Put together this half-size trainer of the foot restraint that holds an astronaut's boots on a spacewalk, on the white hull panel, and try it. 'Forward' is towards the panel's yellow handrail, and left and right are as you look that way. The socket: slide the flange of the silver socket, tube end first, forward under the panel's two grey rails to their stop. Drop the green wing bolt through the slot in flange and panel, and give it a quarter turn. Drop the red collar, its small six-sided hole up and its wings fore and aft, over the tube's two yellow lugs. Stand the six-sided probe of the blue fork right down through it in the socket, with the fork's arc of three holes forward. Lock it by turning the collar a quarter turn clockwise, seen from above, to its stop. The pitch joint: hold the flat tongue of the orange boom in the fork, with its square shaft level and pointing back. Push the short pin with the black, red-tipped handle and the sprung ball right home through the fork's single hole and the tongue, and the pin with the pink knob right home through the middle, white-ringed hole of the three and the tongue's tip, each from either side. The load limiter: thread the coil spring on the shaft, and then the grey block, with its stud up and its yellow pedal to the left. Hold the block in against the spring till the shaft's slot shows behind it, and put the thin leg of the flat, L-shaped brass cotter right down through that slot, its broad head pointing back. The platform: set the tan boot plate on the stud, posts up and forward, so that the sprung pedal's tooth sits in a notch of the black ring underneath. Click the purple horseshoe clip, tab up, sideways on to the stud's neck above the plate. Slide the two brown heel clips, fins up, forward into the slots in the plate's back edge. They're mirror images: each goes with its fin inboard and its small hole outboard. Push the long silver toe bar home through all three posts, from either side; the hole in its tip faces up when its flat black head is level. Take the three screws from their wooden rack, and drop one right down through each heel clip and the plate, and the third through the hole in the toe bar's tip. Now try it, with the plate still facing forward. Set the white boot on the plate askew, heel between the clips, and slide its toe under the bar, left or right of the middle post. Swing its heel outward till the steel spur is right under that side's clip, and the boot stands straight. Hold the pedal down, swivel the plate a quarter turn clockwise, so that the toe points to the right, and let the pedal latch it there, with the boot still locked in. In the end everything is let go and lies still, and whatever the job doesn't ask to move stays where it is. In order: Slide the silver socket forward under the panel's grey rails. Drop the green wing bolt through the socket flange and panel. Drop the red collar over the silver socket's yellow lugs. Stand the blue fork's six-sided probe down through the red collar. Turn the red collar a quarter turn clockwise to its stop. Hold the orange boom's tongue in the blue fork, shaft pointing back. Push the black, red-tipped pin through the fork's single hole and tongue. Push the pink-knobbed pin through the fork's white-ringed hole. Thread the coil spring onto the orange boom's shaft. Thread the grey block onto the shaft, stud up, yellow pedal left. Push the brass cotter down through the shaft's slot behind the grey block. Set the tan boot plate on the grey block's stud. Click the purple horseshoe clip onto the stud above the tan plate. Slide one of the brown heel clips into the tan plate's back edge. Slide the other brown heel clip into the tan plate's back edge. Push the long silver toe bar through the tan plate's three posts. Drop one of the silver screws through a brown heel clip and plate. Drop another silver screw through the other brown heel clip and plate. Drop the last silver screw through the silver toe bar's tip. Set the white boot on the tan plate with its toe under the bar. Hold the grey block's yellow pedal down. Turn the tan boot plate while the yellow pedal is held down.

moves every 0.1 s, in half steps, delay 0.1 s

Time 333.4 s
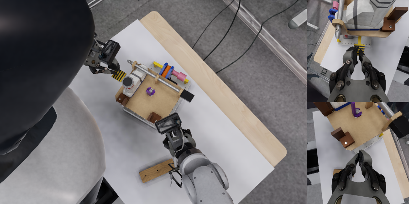C575 R518734291468563571590496544000e549645184 L476734334568567470455505411000e385632373

L500514500
L500514500
L500514500
L500514500
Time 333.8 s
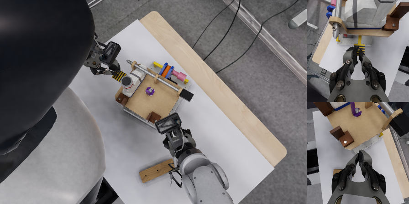C575 R518734291468563571590496544000e549645184 L476738334568567470455505411000e387633373

L500514500
L500510500
L500510500
L500510500
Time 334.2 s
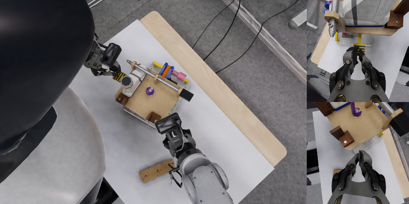C575 R518734291468563571590496544000e549645184 L476740334568567469455505411000e388635373

L500510500
L499508502
L499508502
L499508502
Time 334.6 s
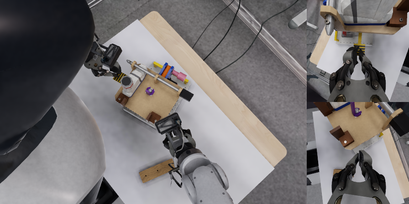C575 R518734291468563571590496544000e549645184 L476741334568566469455505411000e389636373

L498508499
L498508499
L498510499
L500510500
